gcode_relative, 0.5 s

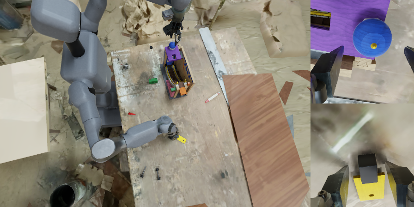R 548 -487 13, 34 -23 -91, 56 83 0, 42. L 558 132 307, 1 0 -100, -32 95 0, 66. Camera 379 -507 1088, 3 26 -96, 100 -8 1

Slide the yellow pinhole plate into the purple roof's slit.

T1 G91 G1 X0.2 Y-0.4 Z-0.1 A0.1 B0.5 C0.4 S0.0
T2 G91 G1 X0.0 Y0.0 Z0.0 A0.0 B0.0 C0.0 S65.9
